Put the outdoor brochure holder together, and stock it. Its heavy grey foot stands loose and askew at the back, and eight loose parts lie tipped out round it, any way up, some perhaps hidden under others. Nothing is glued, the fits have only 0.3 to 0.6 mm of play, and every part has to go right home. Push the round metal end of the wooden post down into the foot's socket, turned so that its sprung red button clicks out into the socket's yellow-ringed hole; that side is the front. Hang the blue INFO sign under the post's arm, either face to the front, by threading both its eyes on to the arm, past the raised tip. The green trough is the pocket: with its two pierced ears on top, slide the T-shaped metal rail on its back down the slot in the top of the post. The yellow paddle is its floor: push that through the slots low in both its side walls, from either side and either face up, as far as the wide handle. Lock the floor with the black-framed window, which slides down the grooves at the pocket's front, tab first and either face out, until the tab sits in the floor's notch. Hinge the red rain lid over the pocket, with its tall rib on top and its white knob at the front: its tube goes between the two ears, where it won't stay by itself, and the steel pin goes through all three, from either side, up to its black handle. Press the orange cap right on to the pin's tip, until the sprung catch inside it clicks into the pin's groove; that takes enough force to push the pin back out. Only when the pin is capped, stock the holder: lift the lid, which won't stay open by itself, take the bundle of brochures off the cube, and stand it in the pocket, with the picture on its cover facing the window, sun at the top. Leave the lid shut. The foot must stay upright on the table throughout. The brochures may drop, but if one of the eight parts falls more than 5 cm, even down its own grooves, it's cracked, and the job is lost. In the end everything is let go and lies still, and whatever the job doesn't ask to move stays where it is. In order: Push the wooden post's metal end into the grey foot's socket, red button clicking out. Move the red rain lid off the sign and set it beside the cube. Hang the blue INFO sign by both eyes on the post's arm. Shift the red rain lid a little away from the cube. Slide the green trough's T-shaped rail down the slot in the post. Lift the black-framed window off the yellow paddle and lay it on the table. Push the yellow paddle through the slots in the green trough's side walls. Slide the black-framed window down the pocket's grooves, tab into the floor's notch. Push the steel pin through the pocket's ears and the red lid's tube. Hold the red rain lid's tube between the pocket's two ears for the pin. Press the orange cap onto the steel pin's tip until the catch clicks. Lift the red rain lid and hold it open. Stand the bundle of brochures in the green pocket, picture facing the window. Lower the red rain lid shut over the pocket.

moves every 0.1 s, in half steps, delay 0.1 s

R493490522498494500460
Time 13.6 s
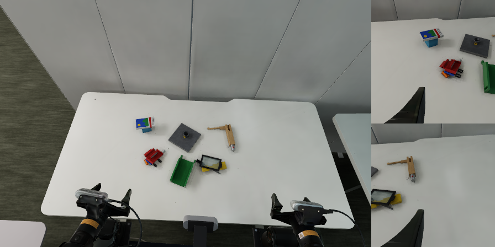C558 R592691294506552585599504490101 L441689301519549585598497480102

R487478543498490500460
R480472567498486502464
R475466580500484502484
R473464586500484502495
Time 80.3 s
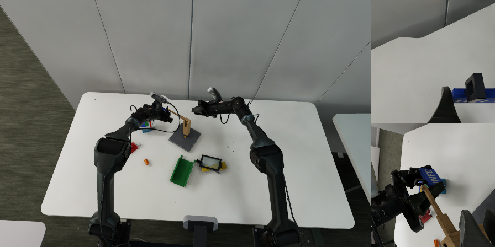C558 R514721404418552523555583510016 L476735413538570560584501446055

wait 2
L502498500
L504498498500498500490
L506498496
L506498496
L504496498
L502494500
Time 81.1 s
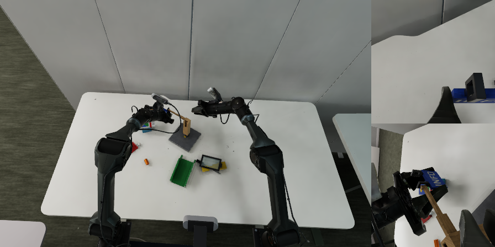C558 R514721404418552523555583510016 L477736411539571559584500445055

L500492502
L502492500
L508494497
L510494493
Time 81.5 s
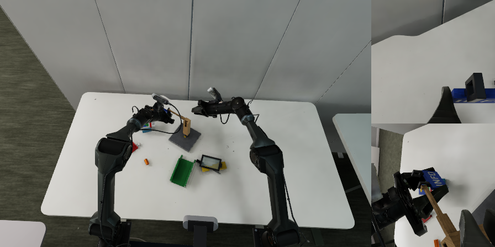C558 R514721404418552523555583510016 L477736412538571560584500446055

L510494493
L508496494
L508496496
L508496496
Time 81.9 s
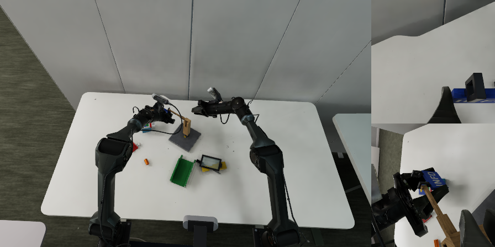C558 R514721404418552523555583510016 L477736411537570561585500447055

L508496496
L508496496
L506496496
L504498496
hold
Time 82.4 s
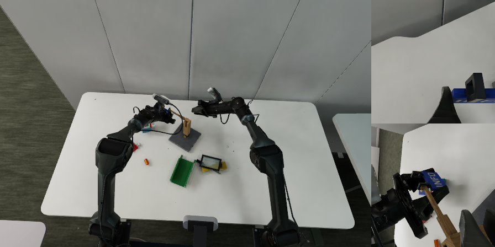C558 R514721404418552523555583510016 L478735411538570561585500447055

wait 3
L502500498
L506498498
L508498497500502502490
L508496497
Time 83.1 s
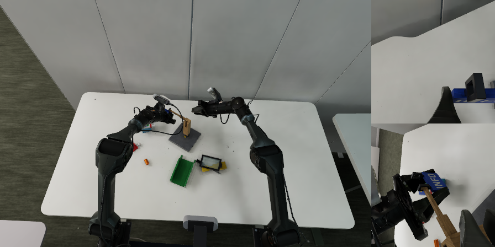C558 R514721404418552523555583510016 L479735410538571560584500446055

L498492504
L492492506
L491490509
L489490509
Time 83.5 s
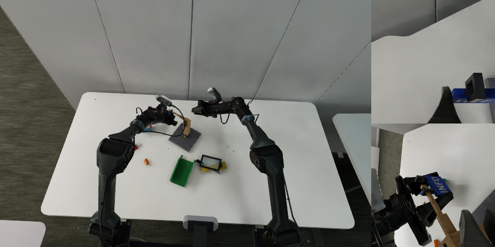C558 R514721404418552523555583510016 L481736409538571559583501445055

L491488511
L491488511
L491490509
L493490508
L495490508
L494492506
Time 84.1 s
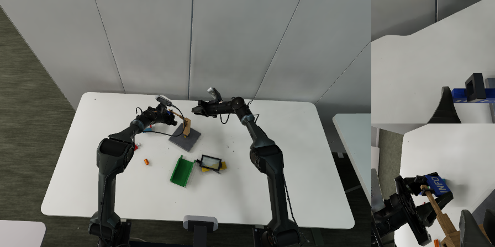C558 R514721404418552523555583510016 L481736409538571559584501445055

L496494506
L498496504
hold
hold
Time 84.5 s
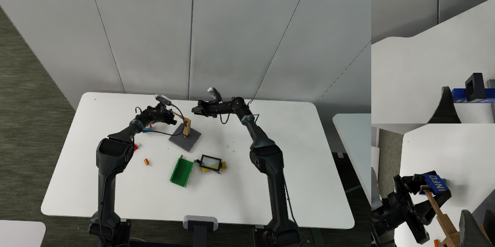C558 R514721404418552523555583510016 L480735410538571560584501446055

hold
L504500498
L510500493
L513500491
L511502491
L515504487498500498490
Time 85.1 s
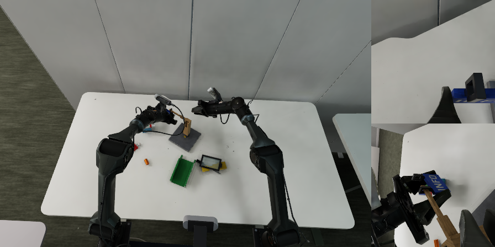C558 R514721404418552523555583510016 L480735410537570560584501446055

L519504485
L521504483
L519504485
L517504485
